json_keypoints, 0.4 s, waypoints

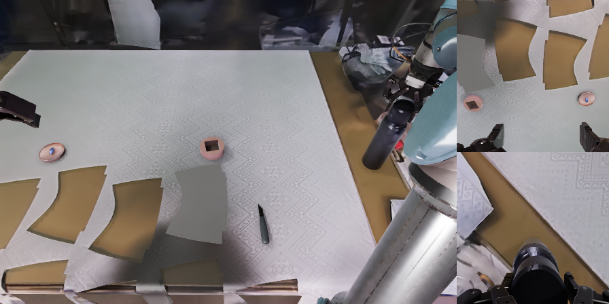R 630 -501 220, 0 0 -100, 70 72 0, 62. L 369 390 423, 48 -1 -88, 2 100 0, 88. Camera 3 -4 760, 66 1 -75, 1 -100 0
{"right": {"points": [629.5, -501.3, 340.4, 600.9, -530.8, 220.4, 658.3, -471.9, 220.4]}, "left": {"points": [310.7, 391.3, 528.2, 369.6, 443.7, 423.0, 368.0, 336.1, 423.5]}}

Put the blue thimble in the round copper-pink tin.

{"right": {"points": [628.7, -501.0, 351.6, 591.0, -539.6, 231.7, 665.9, -462.6, 231.5]}}
